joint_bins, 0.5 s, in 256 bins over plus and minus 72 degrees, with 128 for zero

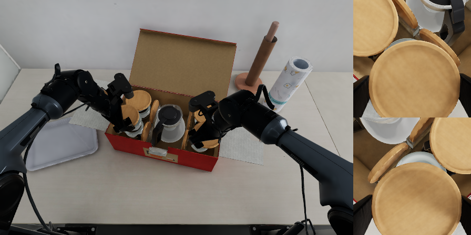R joints 34 91 -70 1 59 2, 294 -106 167, 23 14 -96, 51 -86 0, 93. L joints -14 97 -78 -16 61 50, 358 162 171, 21 -28 -93, -85 -53 -3, 94. Camera 0 -1 718, 54 -1 -84, -1 -100 1

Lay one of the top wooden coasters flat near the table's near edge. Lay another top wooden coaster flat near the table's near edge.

94 95 160 134 132 103 225 156 96 162 127 131 132 224
